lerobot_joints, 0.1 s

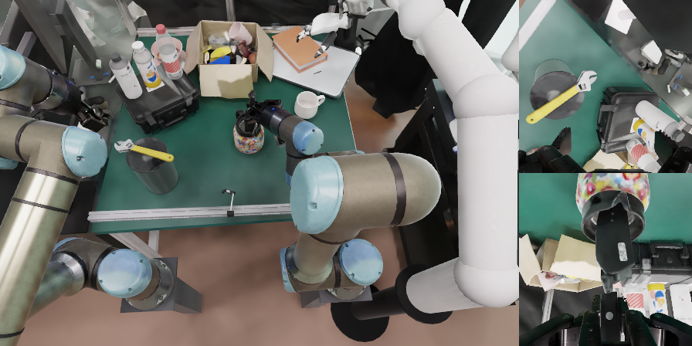R joints 91 -85 141 -205 -64 -16, 508 -41 243, 76 46 -46, -53 85 -2, 20. L joints 73 -126 113 -103 -83 39, 371 368 422, 46 0 -89, 71 60 37, 88. Camera -159 -33 1054, 46 -2 -89, -5 -100 0
{"right_j1.pos": 91.3, "right_j2.pos": -85.0, "right_j3.pos": 140.5, "right_j4.pos": -205.1, "right_j5.pos": -64.4, "right_j6.pos": -15.6, "right_grip.pos": 23, "left_j1.pos": 73.5, "left_j2.pos": -126.1, "left_j3.pos": 112.5, "left_j4.pos": -103.0, "left_j5.pos": -83.0, "left_j6.pos": 39.0, "left_grip.pos": 100}

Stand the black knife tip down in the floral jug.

{"right_j1.pos": 90.9, "right_j2.pos": -82.8, "right_j3.pos": 141.7, "right_j4.pos": -209.3, "right_j5.pos": -63.8, "right_j6.pos": -15.3, "right_grip.pos": 0, "left_j1.pos": 73.5, "left_j2.pos": -126.1, "left_j3.pos": 112.5, "left_j4.pos": -103.0, "left_j5.pos": -83.0, "left_j6.pos": 39.0, "left_grip.pos": 100}
